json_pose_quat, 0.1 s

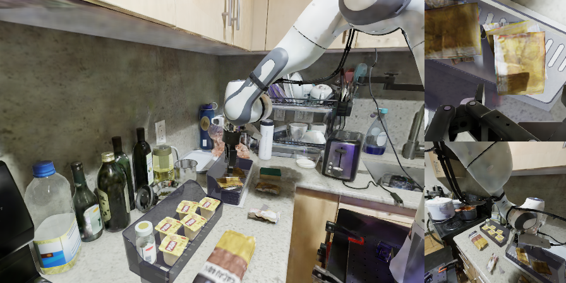R 600 -158 105, 9 0 -100, -59 80 -5, 87. Camera 200 578 487, 52 -80 -31, -84 -55 1
{"arm": {"position": [0.600, -0.158, 0.105], "rotation": [0.043, -0.314, 0.948, -0.014], "gripper": 0.087}}

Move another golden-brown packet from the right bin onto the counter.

{"arm": {"position": [0.593, -0.155, 0.112], "rotation": [0.047, -0.384, 0.922, -0.008], "gripper": 0.088}}
